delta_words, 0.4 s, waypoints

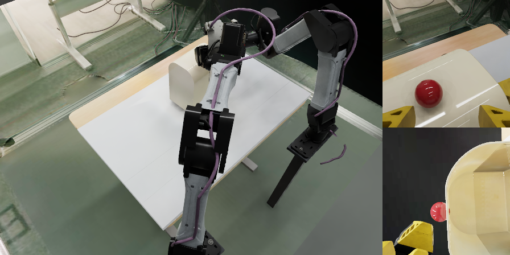R 108 606 821, -94 -1 -34, 0 100 -3, 78. L 55 565 734, -28 44 85, 95 2 31, 43. Camera 816, 0 80 60, 100 0 0

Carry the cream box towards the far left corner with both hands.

R left 2 up 4 away 6 cw 2 L left 5 up 1 away 1 ccw 1 close 1
